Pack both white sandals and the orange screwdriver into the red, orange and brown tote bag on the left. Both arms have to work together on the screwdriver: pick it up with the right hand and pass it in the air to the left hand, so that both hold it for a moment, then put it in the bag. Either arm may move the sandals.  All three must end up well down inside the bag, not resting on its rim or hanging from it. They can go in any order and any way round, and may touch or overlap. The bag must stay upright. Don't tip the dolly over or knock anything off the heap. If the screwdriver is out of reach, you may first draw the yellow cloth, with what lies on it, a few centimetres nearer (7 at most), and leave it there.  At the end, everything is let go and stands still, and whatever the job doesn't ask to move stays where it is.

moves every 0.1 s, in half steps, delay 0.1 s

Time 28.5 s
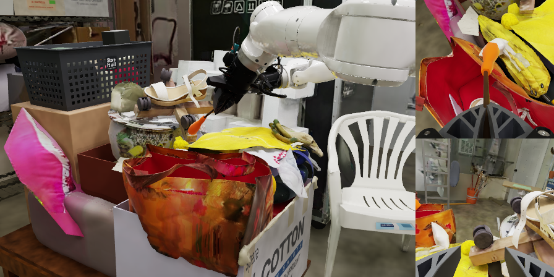C516 R529552579408515464463490592038e660523573 L505555484451577541581523554006e560505385

R487488523467520490500 L442588461483492494496
R490488522467520490500 L452604497483500487496e474492554
R490490522469520491500 L460608521483504483496e465488577
R489490524469520491500 L459600530482506485496
R487492523467520490500 L460598534484508486496
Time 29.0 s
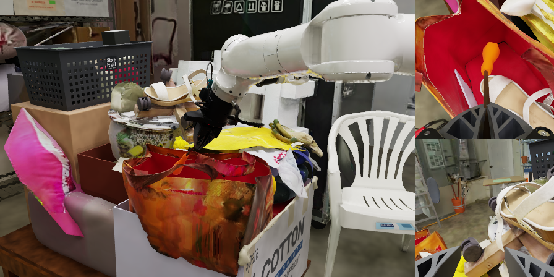C516 R525547585403514478481521596038e660523573 L494579484461587530584521550006e556506395

R487490523467520490500 L466602528485508484496
R487490519467518490500 L467594526486506486496e481508608
R486488516467518490500 L470582523487506489496e489508605
R485488518467520490500 L472570519486508493496
R485488518467520490500 L472556517489506494496
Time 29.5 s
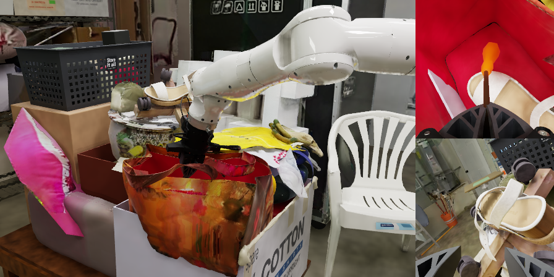C516 R521543591402517492501550587038e659523573 L486601490474594523590514542006e552509418

R486488516469518491500 L481554512489504494496
R485486518469518491500 L487528506494502498518
R484484520467520492500 L495510502497500501518
R487486519472518494500 L496500499499500502514
R488490515477514494500 L496500499
